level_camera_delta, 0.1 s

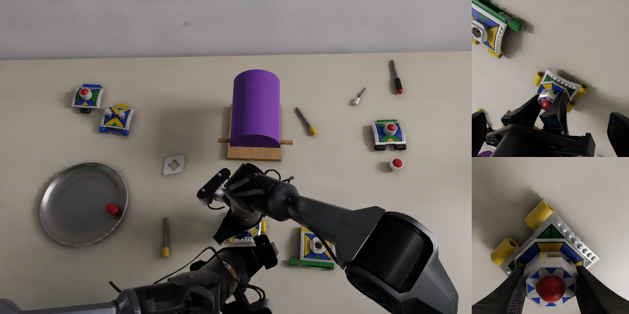R 1 826 233, 1 100 1, 72 -1 69, 40. L -9 728 141, 25 87 42, -88 38 -28, 98. Camera 872, -2 90 43, 100 3 0

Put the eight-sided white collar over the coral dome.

R502505498500500500460 L500500500500500500501
